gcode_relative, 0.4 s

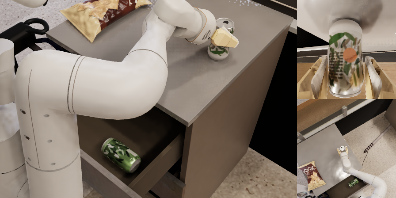R 650 -230 69, 77 -29 -57, 35 94 1, 75. Camera -196 -593 758, 54 41 -74, 61 -79 0

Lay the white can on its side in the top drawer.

G91 G1 X0.4 Y0.2 Z0.1 A0.0 B0.0 C0.2 S55.2
